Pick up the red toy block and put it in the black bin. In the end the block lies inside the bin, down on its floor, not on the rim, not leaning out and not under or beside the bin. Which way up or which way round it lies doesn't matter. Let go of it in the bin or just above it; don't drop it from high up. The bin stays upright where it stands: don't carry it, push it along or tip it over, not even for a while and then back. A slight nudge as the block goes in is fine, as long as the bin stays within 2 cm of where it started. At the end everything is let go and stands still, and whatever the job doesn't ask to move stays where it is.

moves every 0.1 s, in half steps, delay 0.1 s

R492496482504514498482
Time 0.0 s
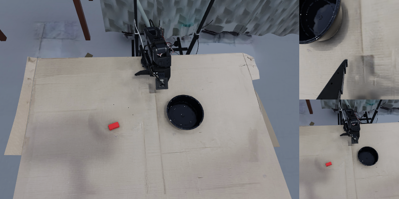C565 R524669343512586450401515501114

R492496477504516498482
R485498470512526495488
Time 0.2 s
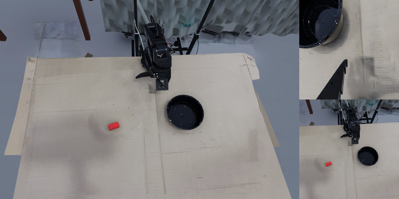C565 R524668341511586450401515503103

R464492438514548492479
R445492420522564490481
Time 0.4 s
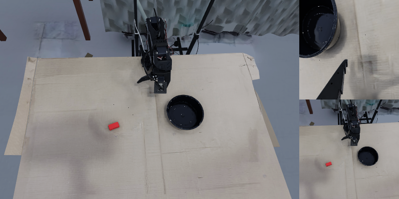C565 R523668338510586450402516509096

R422494407524574486469
R405496401523580484479
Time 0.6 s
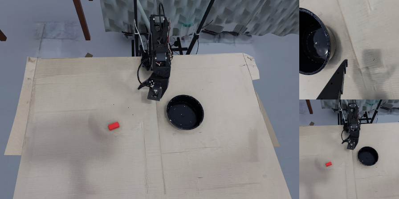C565 R518665330502589455407518532076

R385500411521582484469
R377506429522578483479
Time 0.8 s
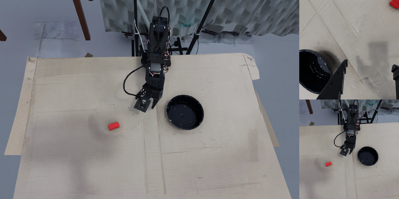C565 R512664321497590458415521549062

R394508455517560487488
R412508472511548488500
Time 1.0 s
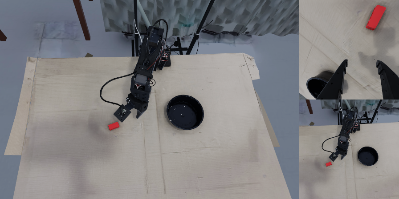C565 R497663311492594467437521575043

R434508487509536492500
R452508495506524494500
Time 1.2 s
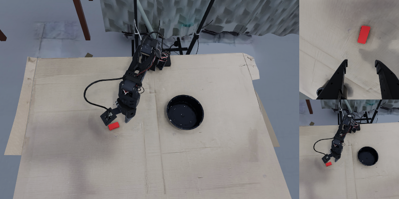C565 R489663308490595472450520584042

R475506499505514496500
R491506504504508498500
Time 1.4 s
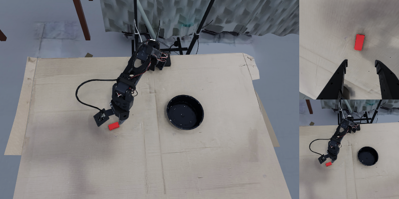C565 R485663308490596473455520587042

R497504505
R497504505
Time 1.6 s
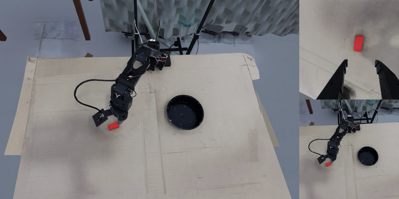C565 R484664307490596474456519588042

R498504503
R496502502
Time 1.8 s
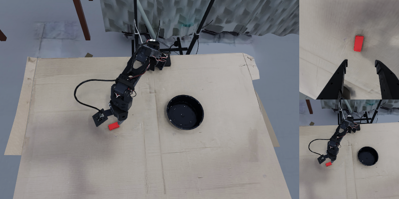C565 R484664307490596474457519588042

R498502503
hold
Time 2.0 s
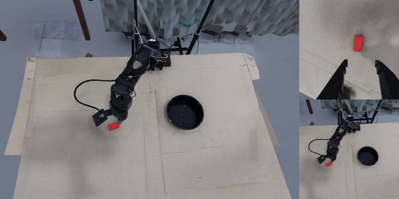C565 R484664308490596474457519588042

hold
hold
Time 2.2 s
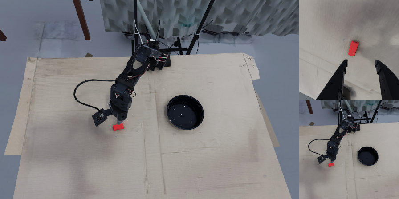C565 R484664308490596475458519589042

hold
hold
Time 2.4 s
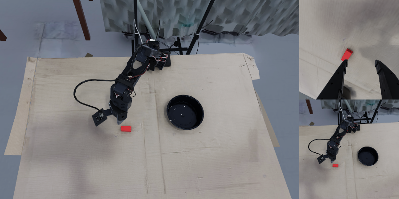C565 R484664308490596475458519589042

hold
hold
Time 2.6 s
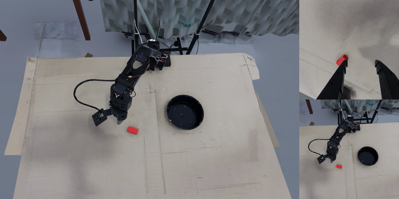C565 R484664308490596475458519589042

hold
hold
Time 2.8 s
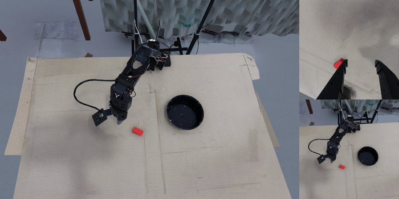C565 R484664308490596475458519589042

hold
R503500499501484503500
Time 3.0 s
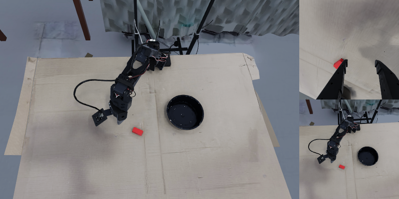C565 R484664308490596475458519589042

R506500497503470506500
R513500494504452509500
